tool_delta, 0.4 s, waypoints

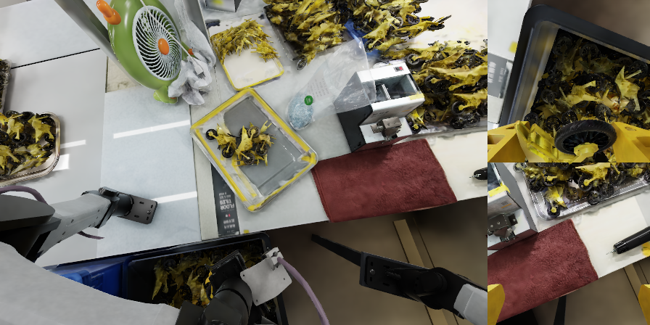R 479 237 93, 12 88 45, 97 -1 -23, 94. L -31 422 -137, 8 100 -1, 52 -5 -85, 56. Camera 540, -7 96 26, 100 7 0

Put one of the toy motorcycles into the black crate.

R500500500 L458541548507495497459
